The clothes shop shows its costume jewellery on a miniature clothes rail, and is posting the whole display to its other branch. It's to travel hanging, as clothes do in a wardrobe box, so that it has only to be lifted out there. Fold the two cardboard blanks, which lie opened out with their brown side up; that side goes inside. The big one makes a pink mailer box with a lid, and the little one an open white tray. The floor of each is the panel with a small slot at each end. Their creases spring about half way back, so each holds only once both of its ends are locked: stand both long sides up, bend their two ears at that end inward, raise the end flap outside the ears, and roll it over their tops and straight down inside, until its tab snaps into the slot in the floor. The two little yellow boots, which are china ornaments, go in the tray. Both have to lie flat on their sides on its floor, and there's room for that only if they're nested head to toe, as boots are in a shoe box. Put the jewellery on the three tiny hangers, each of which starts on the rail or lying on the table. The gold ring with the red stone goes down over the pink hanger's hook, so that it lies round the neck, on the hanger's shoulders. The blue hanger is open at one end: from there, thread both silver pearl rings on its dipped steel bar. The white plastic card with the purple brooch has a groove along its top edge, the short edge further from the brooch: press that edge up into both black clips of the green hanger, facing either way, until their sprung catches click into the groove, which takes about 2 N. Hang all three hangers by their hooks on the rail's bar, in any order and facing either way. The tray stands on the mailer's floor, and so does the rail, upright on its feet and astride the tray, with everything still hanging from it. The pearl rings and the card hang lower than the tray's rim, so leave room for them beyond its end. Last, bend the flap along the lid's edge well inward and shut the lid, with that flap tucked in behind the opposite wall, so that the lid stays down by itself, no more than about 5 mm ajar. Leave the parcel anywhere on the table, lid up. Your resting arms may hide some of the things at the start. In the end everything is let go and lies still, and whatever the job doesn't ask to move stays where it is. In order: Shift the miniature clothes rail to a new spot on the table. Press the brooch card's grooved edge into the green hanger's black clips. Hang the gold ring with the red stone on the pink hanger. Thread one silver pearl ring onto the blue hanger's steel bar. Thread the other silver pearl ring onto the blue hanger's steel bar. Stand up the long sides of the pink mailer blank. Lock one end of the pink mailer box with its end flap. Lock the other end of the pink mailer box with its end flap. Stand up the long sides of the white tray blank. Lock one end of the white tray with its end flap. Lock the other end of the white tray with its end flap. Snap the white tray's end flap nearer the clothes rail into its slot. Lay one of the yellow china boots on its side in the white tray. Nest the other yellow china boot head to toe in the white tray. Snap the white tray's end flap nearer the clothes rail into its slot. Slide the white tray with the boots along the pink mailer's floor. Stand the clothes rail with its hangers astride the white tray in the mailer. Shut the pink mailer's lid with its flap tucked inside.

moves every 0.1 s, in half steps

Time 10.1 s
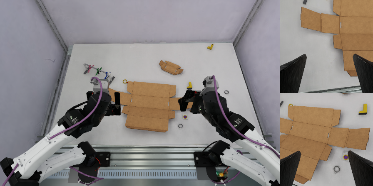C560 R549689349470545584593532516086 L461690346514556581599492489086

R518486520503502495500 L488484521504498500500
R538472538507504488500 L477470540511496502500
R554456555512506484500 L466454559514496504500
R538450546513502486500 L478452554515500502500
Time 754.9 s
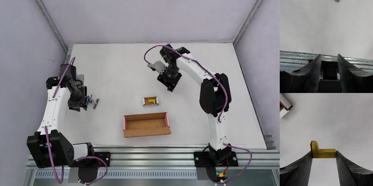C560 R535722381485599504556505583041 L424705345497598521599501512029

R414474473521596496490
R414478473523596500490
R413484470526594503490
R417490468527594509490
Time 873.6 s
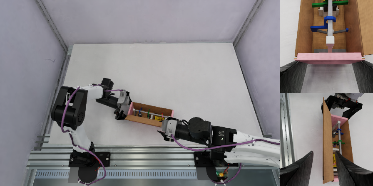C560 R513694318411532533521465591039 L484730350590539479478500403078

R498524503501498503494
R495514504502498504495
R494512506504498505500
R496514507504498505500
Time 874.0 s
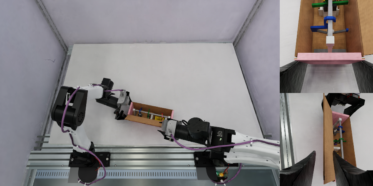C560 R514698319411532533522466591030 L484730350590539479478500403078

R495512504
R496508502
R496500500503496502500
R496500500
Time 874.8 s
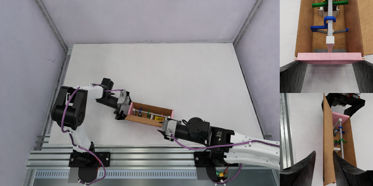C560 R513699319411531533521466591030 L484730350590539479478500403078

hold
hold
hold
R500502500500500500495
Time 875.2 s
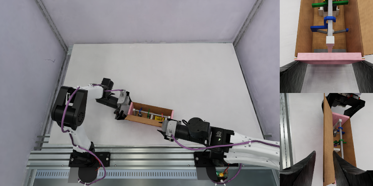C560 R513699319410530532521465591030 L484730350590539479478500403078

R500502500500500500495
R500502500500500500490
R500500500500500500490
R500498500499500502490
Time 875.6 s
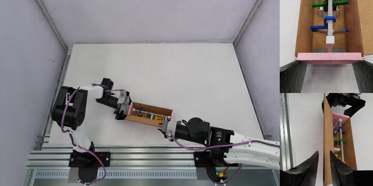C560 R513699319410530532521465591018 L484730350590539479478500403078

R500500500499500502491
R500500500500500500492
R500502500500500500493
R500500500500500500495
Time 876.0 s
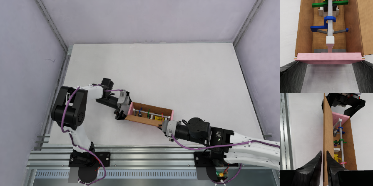C560 R513699320410530532521465591007 L484730350590539479478500403078

R500498500500500500495
R500500500
hold
hold
hold
R500500500500500500505
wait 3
R500500500484500504514
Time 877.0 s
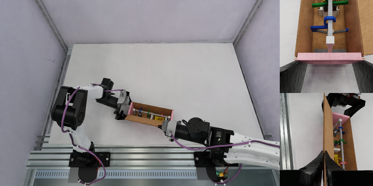C560 R513699320410530532521465591003 L484730350590539479478500403078

R501500503468500507500
R501500503454500510500
R499496497446498513492
R495494488444494513491
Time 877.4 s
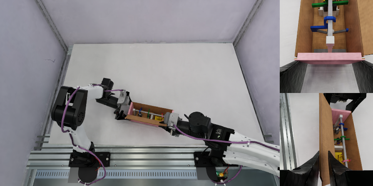C560 R515701323410531530525482595009 L484730350590539479478500403078

R494490487441492514494
R494490483438492515500
R493496477435490515500
R491502472431488515500
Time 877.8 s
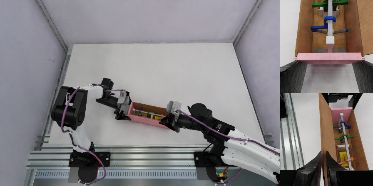C560 R515699326408530526529505596006 L484730350590539479478500403078

R489506468428486516500
R490508466426484515500
R489512463426484515500
R491514464427484513500
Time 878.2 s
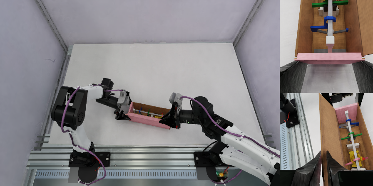C560 R515699327406527519527531591007 L484730350590539479478500403078

R491518464426484512500
R492522463424484511500
R493524461421484512500
R495528460422486510500
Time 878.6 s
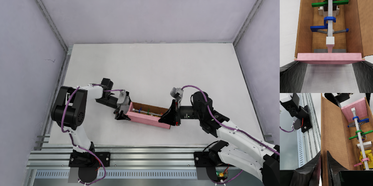C560 R515698328403522510521554581008 L483731350590539479478500403078

R498532460421486509500
R498536460419486508500
R500538461418486505500
R502540462418488505500
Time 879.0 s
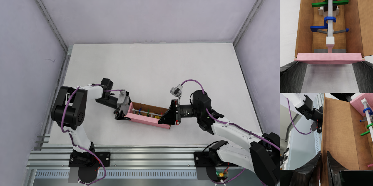C560 R514700326401515500512577563007 L483730350590539479478500403078

R502538469421490505500
R504534477425494505500
R506530482428498504500
R508524486444500500500
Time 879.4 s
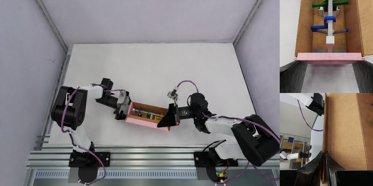C560 R513704323401509491505591540005 L483730350590539480478500402078

R508518491462502498500
R507510495477502496500
R506512494482502494500
R504512493485500494500
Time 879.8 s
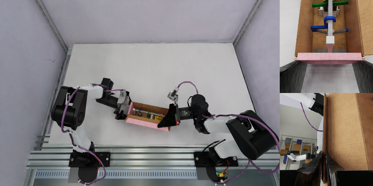C560 R513704323401507492504595530005 L484730350590539480478500402078

R504514493485500494500
R504514493487500495500
R504514493487500495500
R504512493489498496500
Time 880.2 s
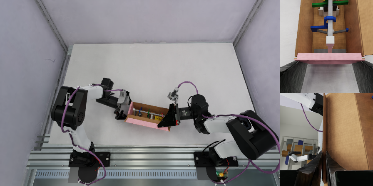C560 R514704323401507492505596528005 L484730350590539480478500402078

R504512493491498495500
R504512493493498496500
R504512493493498496500
R504510493495498497500
R504510493495498497517
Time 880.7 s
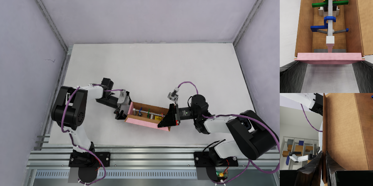C560 R514705323401508492505596526006 L484730350590539480478500402078

R504510493495498497517
R502508497497498498513
R496490507508500502500
R493484508513500505500
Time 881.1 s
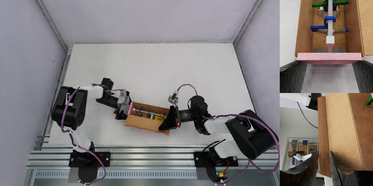C560 R515708321401511491509598518020 L484730350590539480478500402078

R493484508513500505500
R494482518513500505500
R497480526513500505500
R498478531511500504500
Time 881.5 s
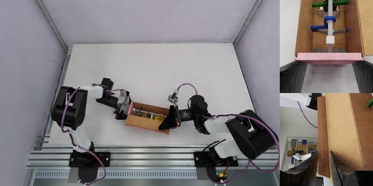C560 R515707322401510490508598520020 L484730350590539480478500402078

R501480533509502505500
R500484528507500504500
R502488524
R499486525505500503500
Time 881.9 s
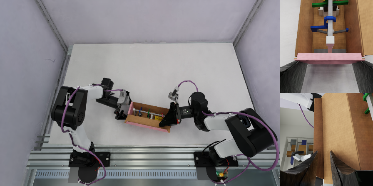C560 R515706325401510491508597521021 L484730350590539480478500402078

R501484526505500503500
R500484521506500501500
R498486515506500501500
R497490510506500501500
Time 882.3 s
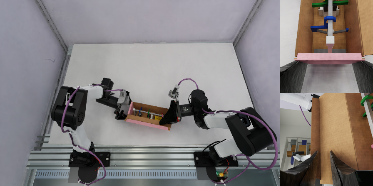C560 R516706327401510491508598521021 L484730350590539480478500402078

R498488508507500504500
R498488508507500504500
R498488508507500504500
R498488508507500504500
R498488508507500504500
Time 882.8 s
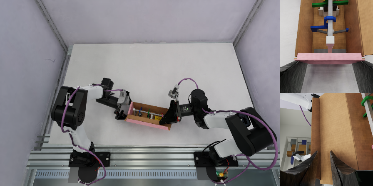C560 R516705327401510490508597521021 L484730350590539480478500402078

R498490508505502503500
R499494506
hold
hold
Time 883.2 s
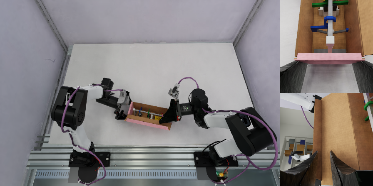C560 R515704328401509491506597524021 L484730350590539480478500402078

hold
hold
hold
R498482499505502499500
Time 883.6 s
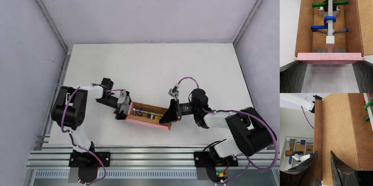C560 R515704328401509491506597524021 L484730350590539480478500402078

R498462499513502498500
R498460496533504496509
R495470493551506493509
R494496490560510489512
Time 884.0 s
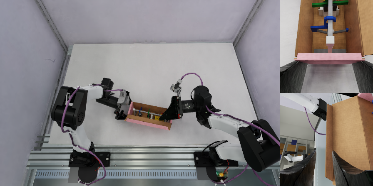C560 R516696329401508494505593537029 L484730350590539480478500402078

R494516487561510482506
R493522492564512482510
R494520494568514482507
R495516497571512481510
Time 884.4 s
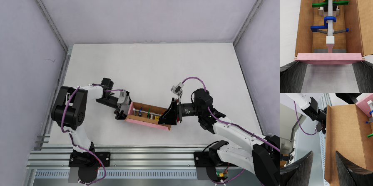C560 R514695326401514502511574567040 L484730350590539480478500402078

R497514498573510478506
R497516501572510475509
R499516502572510475506
R500516504574510476509
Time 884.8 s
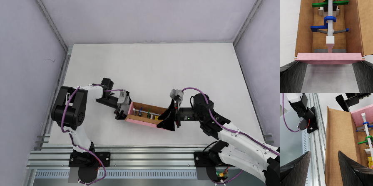C560 R513695324402518508516550585049 L484730350590539480478500402078

R501514505574510476506
R503512506575510474507
R503510506576510473500
R504508509576510473500
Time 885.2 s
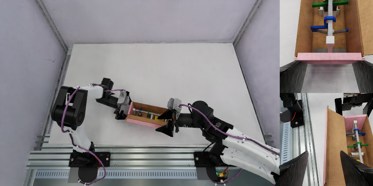C560 R512695321404523516519512597057 L484730350590539480478500402078

R505504512577510471500
R507502516577512471500
R507500516577512471500
R509496517579512472500
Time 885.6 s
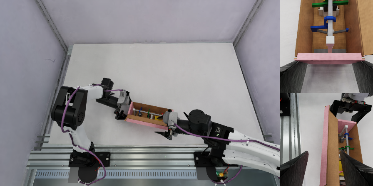C560 R511696320406527523517477596057 L484730350590539480478500402078

R509494517579512472500
R511494520559512479500
R515496522539512485500
R515498525523512493500
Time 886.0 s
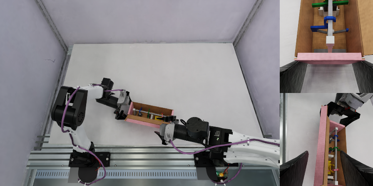C560 R511695320409528531515452587057 L484730350590539480478500402078

R512500519513510494500
R510500511509506496500
R508500507506504497500
R507502504504504498500
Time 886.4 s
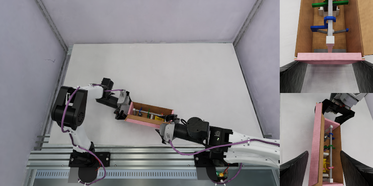C560 R512695322410527535517448584057 L484730350590539480478500402078

R503502502
R502504501
R499504497
R498504496
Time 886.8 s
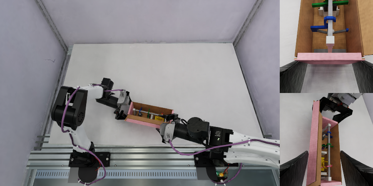C560 R512695323411528537518447583057 L484730350590539480478500402078

R498502496
R498502496
R498502496
hold
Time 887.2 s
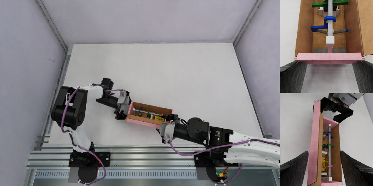C560 R512695322411528536518447583057 L484730350590539480478500402078

hold
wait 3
R498504492500502500500
R495510481502504501500
R498522492
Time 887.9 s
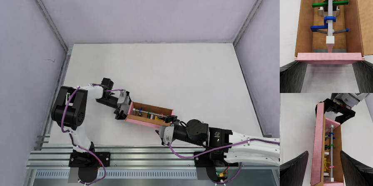C560 R511695320411528535516447583057 L484730350590539480478500402078

R503534511
R510544531499508502500
R508542537501506503500
R504532533
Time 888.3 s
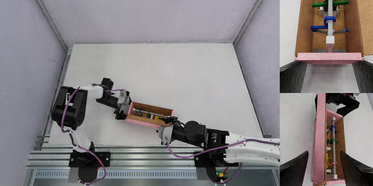C560 R513703323413531539518447583057 L484730350590539480478500402078

R501524526500496507500
R500500528497494510500
R499482530491494511500
R500472532483494513500
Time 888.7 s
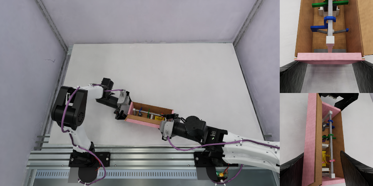C560 R515706329414531540521450584057 L484730350590539480478500402078

R498466531476492514500
R497466533463490516500
R498474531453488517500
R498488527450488517500
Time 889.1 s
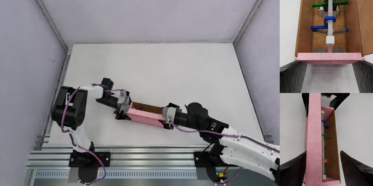C560 R516703337413533536524465591058 L484730350590539480478500402078

R498492524453488517500
R499494525460488516500
R500494528466490515500
R500492521477492512500
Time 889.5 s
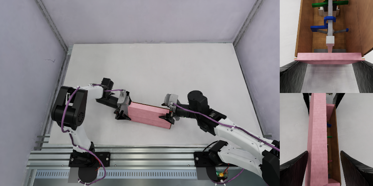C560 R517705341410535527524486596058 L484730350590539480478500402078

R500494521488494509500
R500494521496496507500
R502496524499498506500
R503494523501500505500
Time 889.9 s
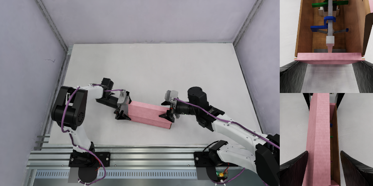C560 R517706343409534522521494598058 L484730350590539480478500402078

R505494524503500506500
R505496526
R506498529
R507500532503504502500
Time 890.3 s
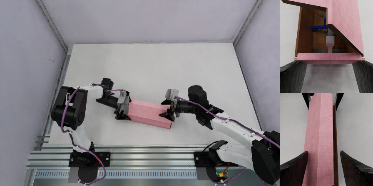C560 R517707344408533521520496598058 L484730350590539480478500402078

R506500529
R506498525504504500500
R506494522506504501500
R505492519506504501500
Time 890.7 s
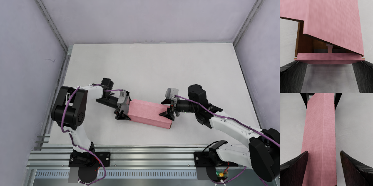C560 R517708345408533520521497598058 L484730350590539480478500402078

R505492519506504501500
R505492519506504501500
R505492519506504501500
R504492516506504501500
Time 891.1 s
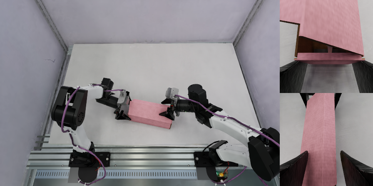C560 R517708346408533520521498598058 L484730350590539480478500402078

R505490515506504501500
R503490511506502501500
R500492507506502501500
R498494503
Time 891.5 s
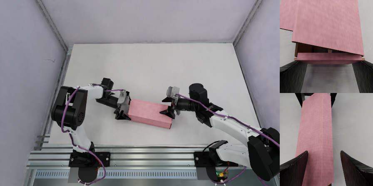C560 R518707348408532523523495597058 L484730350590539480478500402078

R497496498
R498498496
R497500494
R497500494
R497500494
R499500495
R499500495
R500500496
R499500495
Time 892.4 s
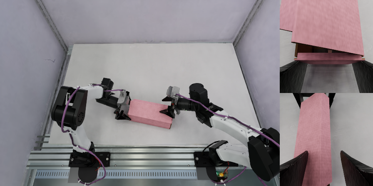C560 R518707349408532524523493597058 L484730350590539480478500402078

R500502496
R500504496
R499504495
R499504495
R500504496 L500500500500500500514
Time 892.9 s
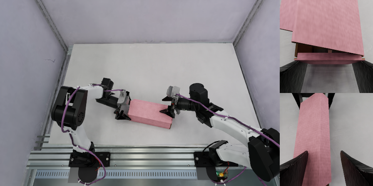C560 R518706349408532525524493597058 L484730350590539480478500402078

R500504496 L500500500500500500508
R500504496 L500500500500500500507
R500504496
R500504496
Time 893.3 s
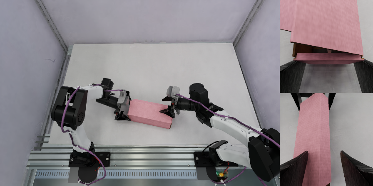C560 R518706349408532525524493597058 L484730350590539479478500403084

R500504496
R499504497 L502492501
R499504497 L502482501497500501500
R499504497 L502474501
R501504498 L502466504495500501500
R501504498 L503460506
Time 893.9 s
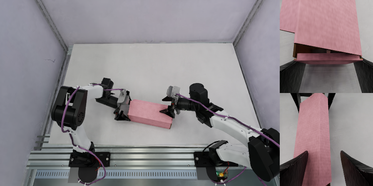C560 R518706349408532525524494597058 L484729349590539478478497403084

R501504498 L505454507497498501500
R501504498 L506454506
R501504498 L509452505497500501500
R501504498 L511454504
